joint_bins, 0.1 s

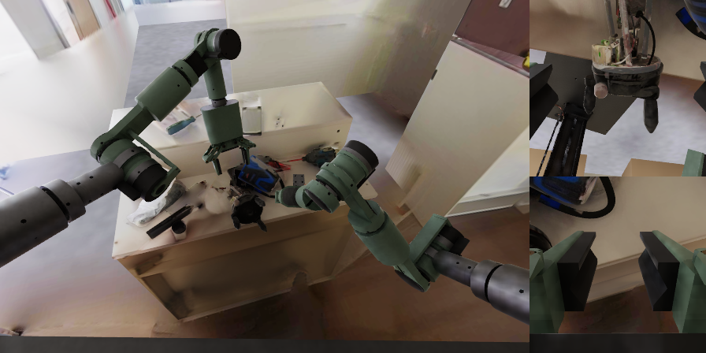R joints 140 -101 -118 -104 -4 118 47, 537 -75 146, 60 3 -80, 0 -100 -3, 28. L joints 9 105 -77 -36 -37 116 -75, 624 98 169, -25 -12 -96, 48 -88 -2, 75. Torso joints 626. Base. Head 0 48. Camera 105 0 709, 67 1 -74, 1 -100 0

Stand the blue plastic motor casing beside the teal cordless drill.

128 128 128 128 128 128 128 96 128 128 128 128 128 128 128 255 128 132 129 128 128 128
